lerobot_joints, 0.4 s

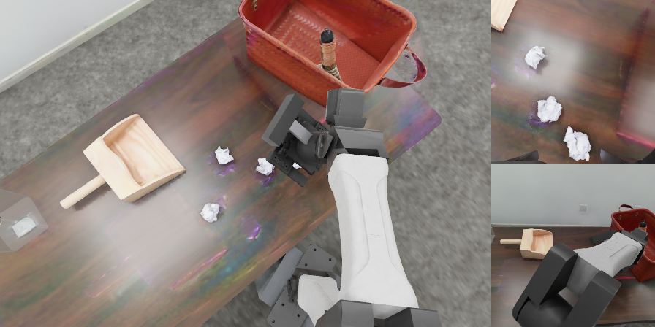R joints -63 82 59 -51 -28 -62, 229 167 95, 1 53 -85, 100 5 4, 74. Camera 13 162 757, 21 13 -97, 55 -84 0
{"j1.pos": -62.8, "j2.pos": 81.6, "j3.pos": 59.2, "j4.pos": -51.2, "j5.pos": -27.7, "j6.pos": -62.2, "grip.pos": 99}

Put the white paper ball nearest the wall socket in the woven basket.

{"j1.pos": -65.5, "j2.pos": 85.6, "j3.pos": 60.3, "j4.pos": -54.2, "j5.pos": -28.3, "j6.pos": -66.9, "grip.pos": 99}
